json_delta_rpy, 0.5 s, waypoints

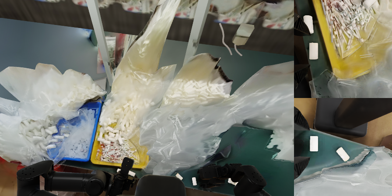R 206 -245 75, -4 40 -91, 99 10 0, 50. L 219 131 51, 38 -15 -91, -36 -93 1, 55. Camera 22 35 1252, 49 1 -87, 2 -100 0

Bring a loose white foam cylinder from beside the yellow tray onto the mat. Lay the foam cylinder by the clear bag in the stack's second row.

{"right": {"position": {"x": -2.6, "y": 5.4, "z": 0.2}, "rotation": {"roll": 0.1, "pitch": 0.1, "yaw": 0.8}, "grip": 0.53}, "left": {"position": {"x": 0.4, "y": -0.3, "z": 0.6}, "rotation": {"roll": -0.1, "pitch": 0.0, "yaw": 0.1}}}
